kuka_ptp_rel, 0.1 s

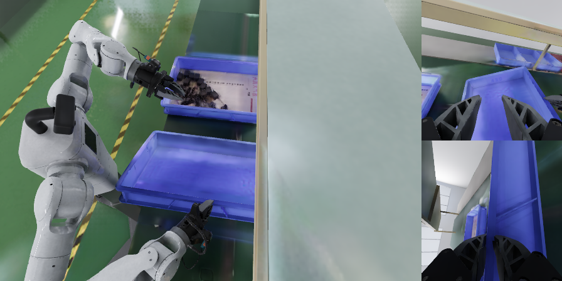R joints -142 -29 143 -123 152 32 -24, 408 -296 257, 75 52 -40, -17 -44 -88, 11. L joints -35 -19 0 -137 -148 22 46, 401 55 449, 75 -53 -39, -48 -85 22, 27. Camera 355 -491 1038, 14 49 -86, 96 -28 0

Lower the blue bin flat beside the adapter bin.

R: PTP_REL {A1 -0.04, A2 -0.54, A3 -0.54, A4 0.59, A5 -0.98, A6 0.59, A7 1.09}
R: GRIP(0.0)
L: PTP_REL {A1 0.19, A2 1.00, A3 0.09, A4 0.05, A5 0.43, A6 0.71, A7 -0.75}
L: GRIP(28.2)
